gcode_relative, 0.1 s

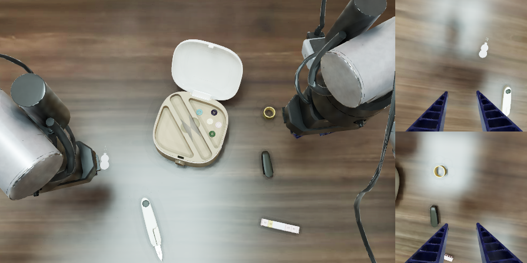R 380 -189 81, 6 9 -99, 14 -99 -8, 39. L 304 184 84, 7 -3 -100, 21 -98 5, 41. Camera 150 1 866, 28 -2 -96, -1 -100 1

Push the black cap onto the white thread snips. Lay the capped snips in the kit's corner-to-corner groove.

T1 G91 G1 X-2.7 Y1.8 Z-1.7 A-0.4 B3.4 C0.1 S38.0
T2 G91 G1 X-9.4 Y-6.9 Z-2.0 A-0.1 B3.9 C1.2 S39.7
